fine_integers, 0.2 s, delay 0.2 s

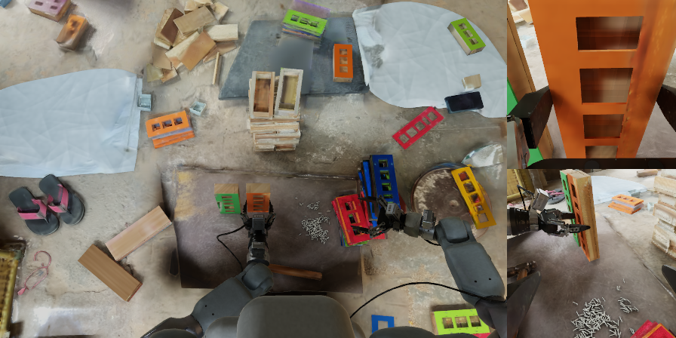R 420 -274 250, 32 89 -34, 93 -35 -5, 100. L 497 43 134, 97 -1 -26, -1 -100 0, 81. Camera 72 49 1513, 37 1 -93, -1 -100 -1
41970,-27384,25027,-17681,-11803,-12036,10018,49690,4261,13416,24915,-108,19056,8091

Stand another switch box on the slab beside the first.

41987,-27399,25044,-17673,-11810,-12018,10140,49848,4493,12459,25019,-8,19031,4015
